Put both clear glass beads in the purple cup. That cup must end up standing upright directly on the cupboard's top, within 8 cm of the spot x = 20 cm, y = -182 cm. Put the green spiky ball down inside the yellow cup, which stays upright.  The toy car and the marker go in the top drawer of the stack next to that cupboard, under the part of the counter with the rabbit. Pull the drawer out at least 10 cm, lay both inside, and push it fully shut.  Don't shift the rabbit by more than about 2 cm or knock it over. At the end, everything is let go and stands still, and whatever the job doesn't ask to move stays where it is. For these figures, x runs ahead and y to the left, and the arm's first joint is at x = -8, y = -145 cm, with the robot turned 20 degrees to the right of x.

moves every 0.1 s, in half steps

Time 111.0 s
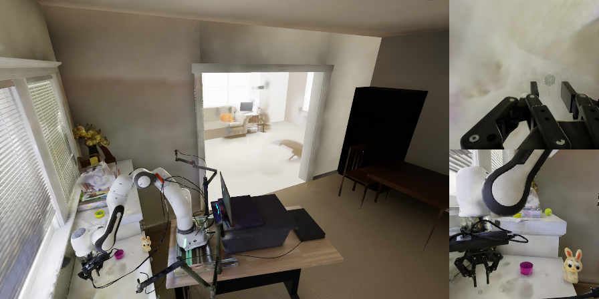C522 R306798469501600502446502416034e374661532

R495546489
R495542489
R492538488
R491534487
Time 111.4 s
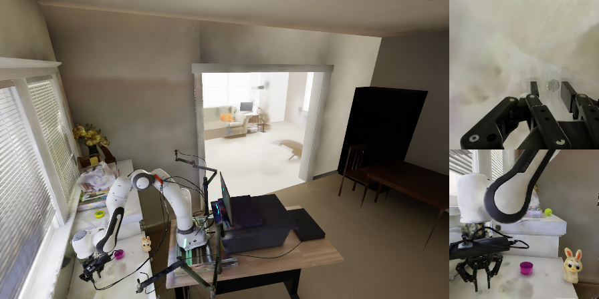C522 R307802469501600502446502416034e372662531

R491532487
R491528487
R490526485
R489524486
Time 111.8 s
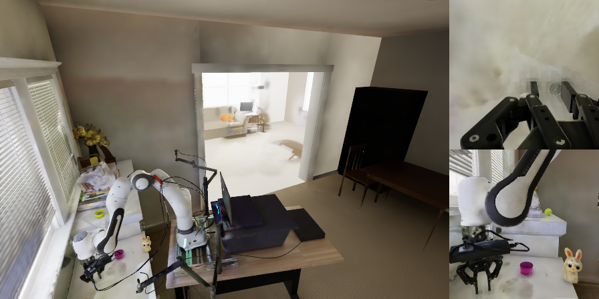C522 R307804469501600502446502416034e371663531

R489522486
R489522486
R489522486
R489522486
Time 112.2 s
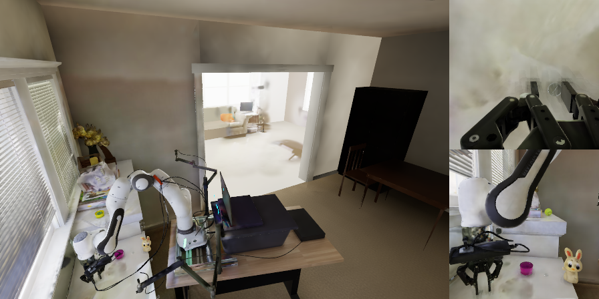C522 R307804469501600502446502416034e371663531

R489520486
R489520486
R487518484
R489516486
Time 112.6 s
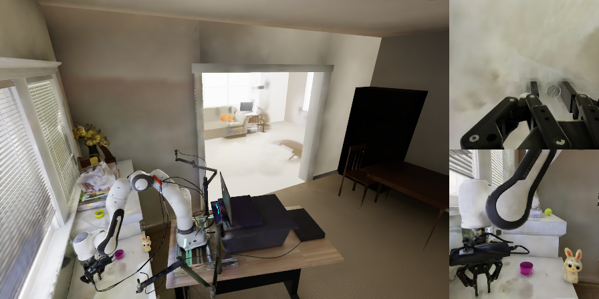C522 R307806468500600501446501416034e370664531

R490512488
R493512493
R498512497
R500500500
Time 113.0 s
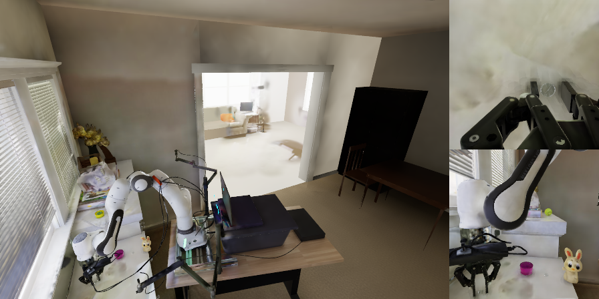C522 R305806467500600500446500416034e370665531

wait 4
R504502502
R504504502
R504506502
R504506502
R504506502
R504506502
R504506502
R504506502
R504506502
R504506502
R504506502
R504506502
R504506502499500498465
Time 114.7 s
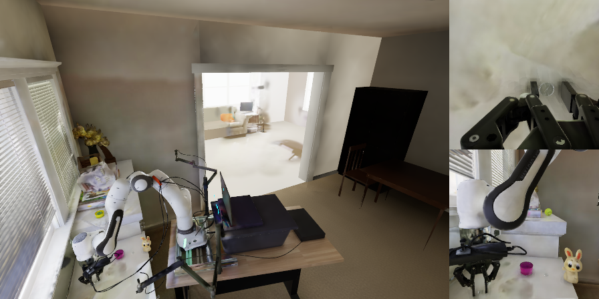C522 R305806467500600500446500416032e370665531

R504506502499500498465
R504508502499500498469
R508502505499500498479
R508498505499500498483
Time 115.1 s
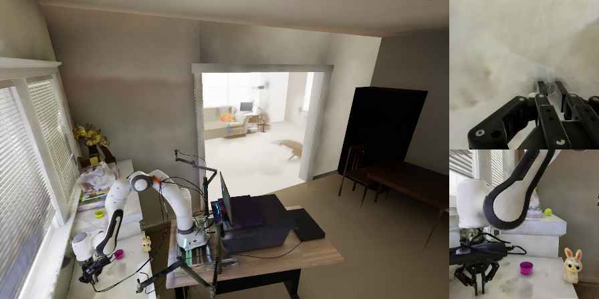C522 R305805467500600500446500416017e370665531

R508498505499500498483
R508498505499500498483
R508498505
R508498505
R508498505
R508498505
R508498505
R508498505
R508498505
R508498505
R508498505
R508498505
R508498505
R508498505
R508470505
R509442503
R517414530501506502490
R526388559502512503490
R539392589504514502490
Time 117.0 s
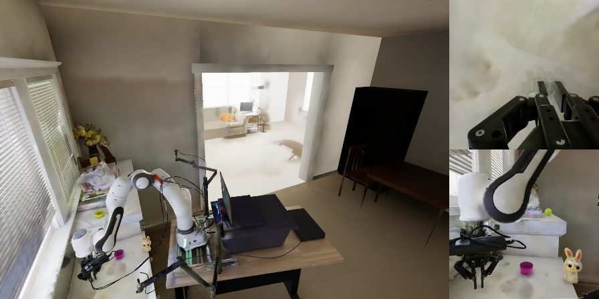C522 R303799469498600499443498418017e373661533

R554408610507514500490
R564428618509512499490
R560448590506508498490
R561456587506506498490
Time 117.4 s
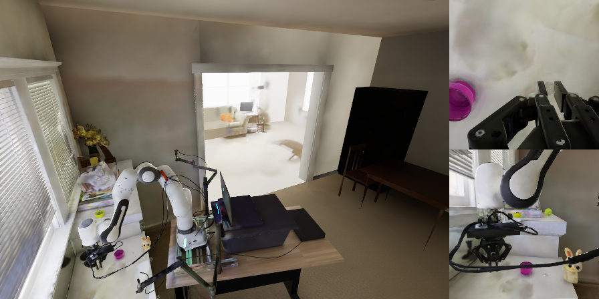C522 R307792482497600502438500422017e381653538

R558460586503506498490
R557460596502506499490
R547462577
R545464581499506503490
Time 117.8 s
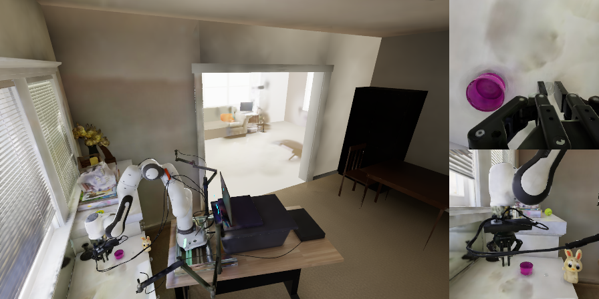C522 R311790493498600504435502424017e387648540

R548466581499506503490
R549470583499506503490
R547472577
R541480567498504504490
